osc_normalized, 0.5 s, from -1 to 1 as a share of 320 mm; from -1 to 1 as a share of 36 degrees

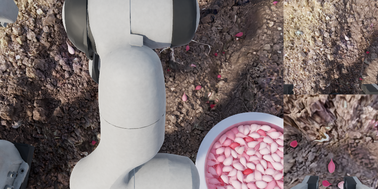R 399 -148 64, 0 0 -100, 96 -29 0, 30. L 326 205 419, -2 0 -100, -1 -100 0, 78. Camera -9 -225 1161, 26 3 -96, 13 -99 0

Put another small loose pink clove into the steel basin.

[0.000, 0.001, -0.007, -0.002, -0.004, -0.003, 0.24, 0.000, 0.000, 0.000, 0.000, 0.000, 0.000, -1.00]
